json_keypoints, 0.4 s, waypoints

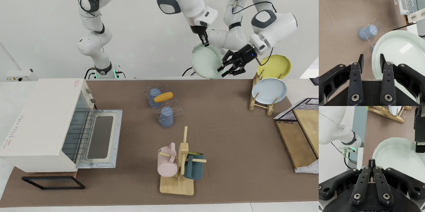R 274 209 397, -20 47 -86, 98 8 -19, 3. L 394 280 317, 17 -73 -66, -30 -67 68, 36. Camera 1051 -58 916, -61 3 -80, 4 100 1
{"right": {"points": [297.9, 152.5, 499.9, 262.2, 208.0, 399.0, 285.1, 209.9, 394.7]}, "left": {"points": [373.3, 367.9, 395.7, 385.8, 260.9, 335.9, 402.5, 298.7, 298.1]}}

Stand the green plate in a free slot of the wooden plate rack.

{"right": {"points": [298.1, 152.3, 499.8, 264.1, 208.0, 398.6, 283.7, 209.7, 394.9]}, "left": {"points": [361.8, 366.3, 394.8, 383.6, 271.4, 323.9, 389.2, 285.0, 310.3]}}
